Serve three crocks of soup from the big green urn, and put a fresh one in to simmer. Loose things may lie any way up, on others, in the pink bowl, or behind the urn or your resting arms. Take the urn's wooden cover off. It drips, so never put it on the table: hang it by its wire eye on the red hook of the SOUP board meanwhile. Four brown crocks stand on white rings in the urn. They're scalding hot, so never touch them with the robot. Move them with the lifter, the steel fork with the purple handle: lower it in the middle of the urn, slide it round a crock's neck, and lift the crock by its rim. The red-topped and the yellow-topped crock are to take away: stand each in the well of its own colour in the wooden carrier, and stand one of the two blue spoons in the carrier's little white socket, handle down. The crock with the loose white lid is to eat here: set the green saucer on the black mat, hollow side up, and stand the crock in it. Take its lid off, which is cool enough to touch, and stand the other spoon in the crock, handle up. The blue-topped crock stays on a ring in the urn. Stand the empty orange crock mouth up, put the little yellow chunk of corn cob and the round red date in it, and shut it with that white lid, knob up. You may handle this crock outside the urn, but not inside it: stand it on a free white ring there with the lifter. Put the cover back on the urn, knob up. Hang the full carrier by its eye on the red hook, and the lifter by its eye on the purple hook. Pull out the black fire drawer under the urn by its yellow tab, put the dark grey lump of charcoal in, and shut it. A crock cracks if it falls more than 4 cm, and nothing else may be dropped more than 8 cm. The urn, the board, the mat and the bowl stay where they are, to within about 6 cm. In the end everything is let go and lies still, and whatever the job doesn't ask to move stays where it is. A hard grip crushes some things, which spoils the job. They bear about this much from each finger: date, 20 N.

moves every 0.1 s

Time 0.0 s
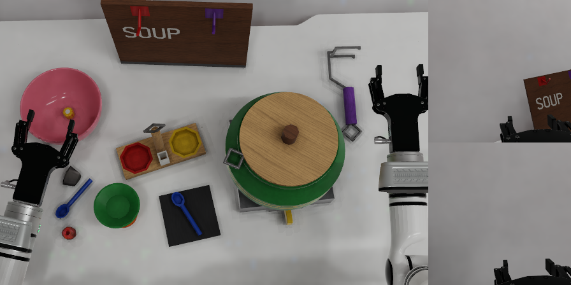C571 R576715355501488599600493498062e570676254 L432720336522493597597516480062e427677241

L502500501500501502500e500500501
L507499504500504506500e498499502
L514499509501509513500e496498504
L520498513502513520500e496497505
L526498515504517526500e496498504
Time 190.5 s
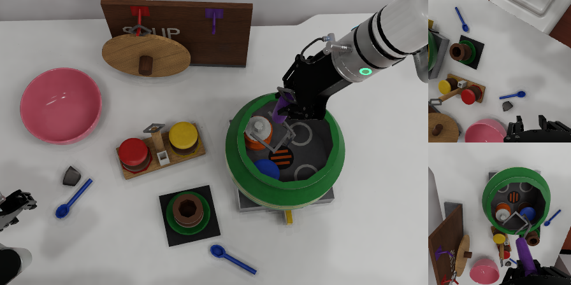C571 R521686326454589499510505401020e590612284 L426716296515595529424530442032e381623232

R475498494506499511490 L528479510498489492500
R479499495505500509490 L526482509498492494500
R479498495505500509490 L525482509498491494500
R475497495506499511490 L528480509499490492500
R477498494505500510490 L526481509499491493500
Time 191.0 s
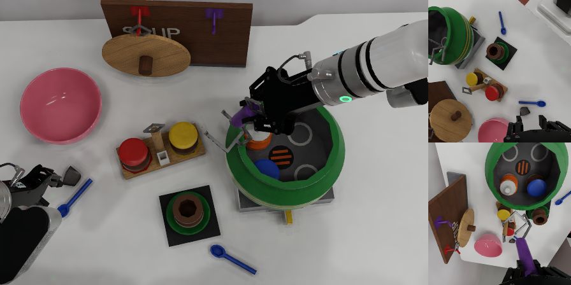C571 R508684322438578507510516402020e597617279 L439707301522593529442536427033e383623240

R477499494505500510490 L525482508498491494500
R474498494506499512490 L528479510498489493500
R476498494506500511490 L527481508499491493500
R476498493505500510490 L527481508499491493500
R473497493506499511490 L528480508498489493500
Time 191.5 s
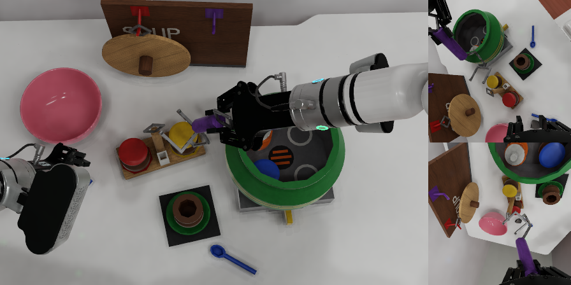C571 R496683318424564513507528404020e601625276 L452697306527591531464539416033e386623249

R475498494506499510490 L526481509499492494500
R477498494505500510490 L526481508499492493500
R477497494505500510490 L527480509498489492500
R480498494504500509490 L525481509498491493500
R486499497503500506490 L522484508499493495500
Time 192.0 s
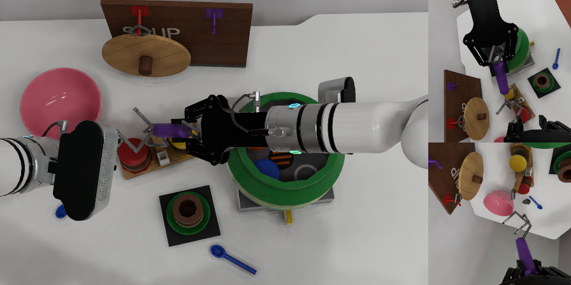C571 R485682315415550517503536407020e601635273 L464688310533588533485540410033e390621258

R491499498501500503490 L518486507499493496500
R494499498501500502490 L515488505499494496500
R495499499501499502490e498510497 L512491504499495497500
R496499499501499502490e498510497 L510493504500497498500
R497500500 L507495503500498498500
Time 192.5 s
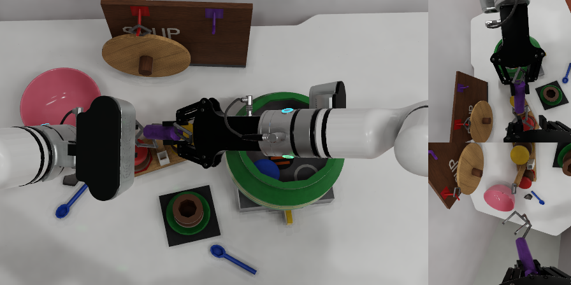C571 R482682315413546517502538407020e600639273 L471683313535587536496539408033e394620264

L505496502500498498500
L506496502500497498500
L507495502
L507495502499499499500
L506496502499498499500
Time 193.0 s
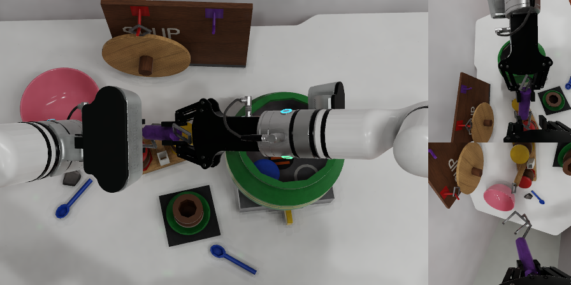C571 R482682315413546517502538407020e600639273 L474681314536586536501539408033e395620266

L503498501
hold
hold
hold
L503507502
L506514505
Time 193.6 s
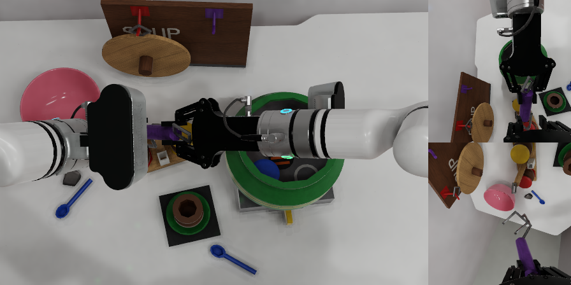C571 R482682315413546517502538408020e600639273 L475682315535586537501539408033e396620267

L508515506500499499500
L507513506
L505511505
L503509504
L503507503
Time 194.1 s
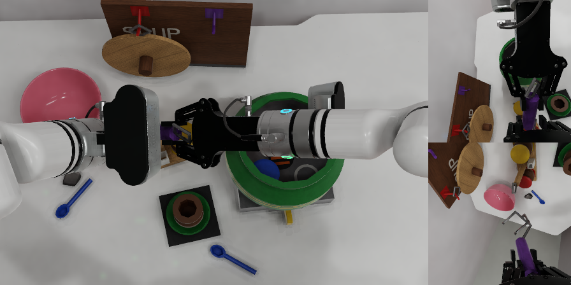C571 R482682315413546517502538408020e600639273 L477688317535586537502539408033e398625269

L503507503
L503507503
L503506503
L502504502
L501503502
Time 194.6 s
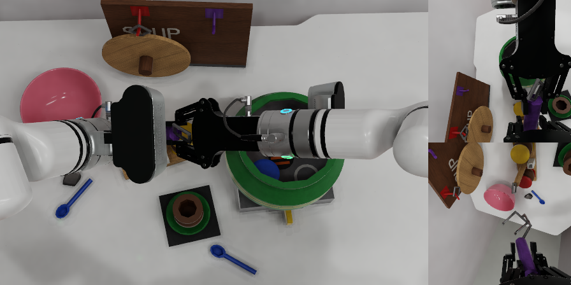C571 R482682315413546517502538408020e600639273 L478691318535586537502539408033e400627269

L501502502499500499494
L500501501499500499494
hold
hold
hold
hold
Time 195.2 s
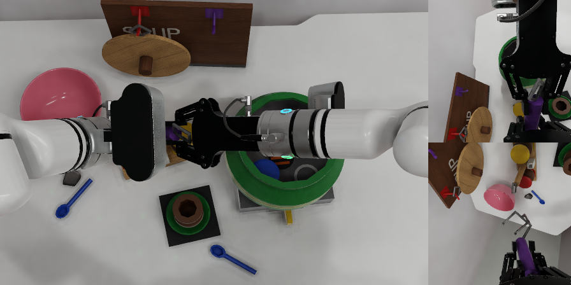C571 R482682315413546517502538408020e600639273 L479691318536586536502538407027e399627269

L500500501500500500472
L500500501500500500472
L500500500500500500481
L500500500500500500481
L500500500500500500480
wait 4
R500500500500500500514
R500500500500500500513
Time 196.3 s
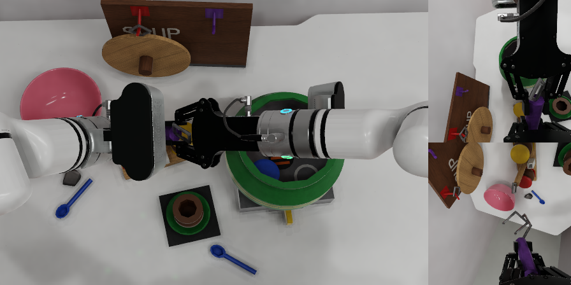C571 R482682315413546517502538408026e600639272 L479691318536586536502538408020e399627269

R500500500500500500510
hold
R507497498
R513493496
R524491495500501499500
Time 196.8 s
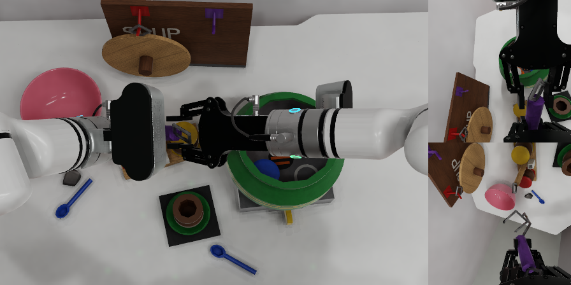C571 R485679314413546517502539408032e602638270 L479691318536586536502538408020e400627269

R532490494
R523495496
R525501497498503495500 L503501506500497499490
R532501496499503492500 L506501513501494497490
R533501499500503492500 L508500514501494497490
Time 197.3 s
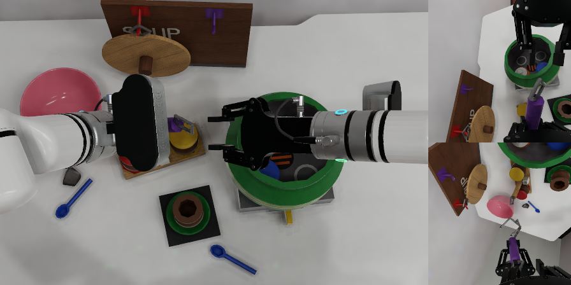C571 R499677313417552520502539408032e610630263 L480691322536585539509538408020e401629270

R533505499499504492500 L510501517501493495490
R535508499500505490500 L512502521501491494490
R538510499500506488500 L513504523501489494490
R538509500500505488500 L514505523501490493490
R538509501500505488500 L515506523501491492490
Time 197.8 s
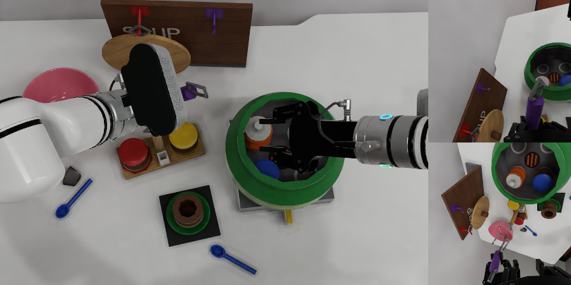C571 R517680313430566527501539408032e616618257 L485693334538580547529538412020e406635273

R538509500500505488500 L513508522500490493490
R538509499500505488500 L512510521500490493490
R538509499500505488500 L514511521501490492490
R538509499500505488500e502484487 L513513520501490492490
R538509499500505489500e501486488 L512515519500491492490
